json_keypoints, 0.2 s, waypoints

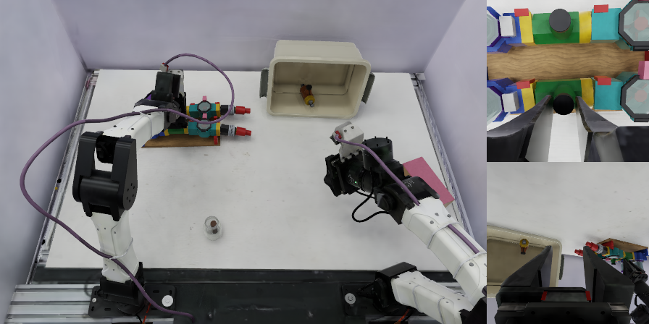R 270 -190 153, 67 37 -64, -49 87 -1, 42. L 492 232 84, 66 1 -75, 3 -100 1, 21. Camera -184 49 954, 52 -1 -85, -1 -100 1
{"right": {"points": [189.3, -234.6, 229.1, 285.4, -216.6, 152.9, 255.0, -162.8, 152.3]}, "left": {"points": [412.5, 230.6, 174.0, 492.6, 211.5, 84.4, 491.5, 252.3, 84.0]}}

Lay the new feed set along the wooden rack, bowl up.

{"right": {"points": [189.4, -234.9, 229.4, 284.9, -217.0, 152.5, 254.6, -163.4, 152.1]}, "left": {"points": [409.0, 231.5, 165.4, 486.1, 222.6, 73.3, 485.6, 242.6, 73.2]}}
